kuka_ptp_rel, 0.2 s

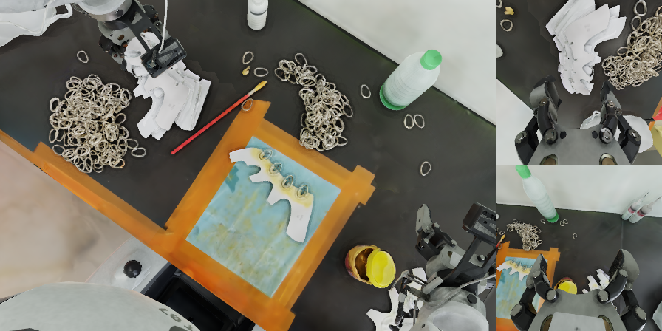R joints -89 -74 90 -128 -74 0 64, 455 -231 211, 80 15 -57, 18 -98 0, 120. L joints -9 -24 30 -89 74 -57 -2, 384 380 116, -2 -17 -99, -97 23 -2, 76. Camera 237 13 927, 12 10 -99, 62 -78 0

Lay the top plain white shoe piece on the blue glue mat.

L: PTP_REL {A1 -2.27, A2 -2.33, A3 3.94, A4 0.37, A5 4.22, A6 -0.01, A7 3.41}
L: GRIP(71.9)
